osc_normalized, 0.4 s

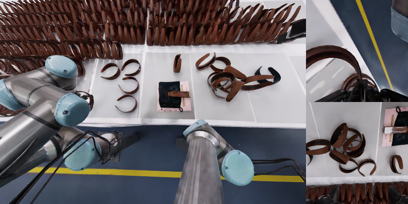R 374 -368 431, 48 -1 -88, 1 100 0, 87. L 212 503 161, -25 60 -76, -75 37 54, 5. Camera 107 6 644, 29 5 -95, 7 -100 -3

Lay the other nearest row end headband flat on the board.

[0.000, 0.000, 0.000, 0.000, 0.000, 0.000, -0.99, 0.014, -0.063, -0.131, -0.393, 0.124, -0.023, 1.00]
